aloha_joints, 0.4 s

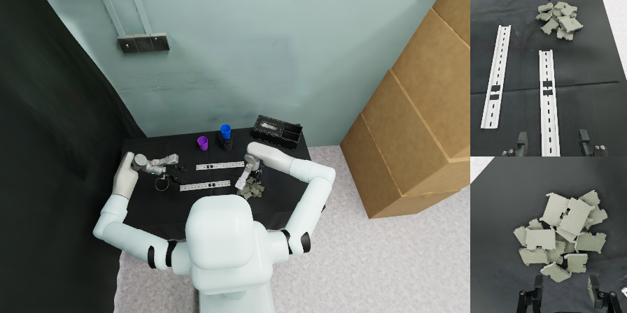R joints 89 38 -103 -91 -1 2 77, 423 -150 100, 0 -1 -100, 63 77 -1, 53. L joints -57 57 59 -75 -29 6 -77, 448 218 158, 1 -71 -71, -100 -1 0, 60. Camera -177 -25 1336, 52 -3 -85, -10 -100 -2
[-0.998, 0.987, 1.034, -1.304, -0.498, 0.099, -1.344, 0.86, 1.558, 0.666, -1.791, -1.590, -0.026, 0.028, 1.339, 0.75]

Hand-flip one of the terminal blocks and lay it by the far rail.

[-0.998, 0.988, 1.034, -1.304, -0.499, 0.099, -1.343, 0.85, 1.582, 0.642, -1.854, -1.713, -0.013, 0.314, 1.262, 0.73]
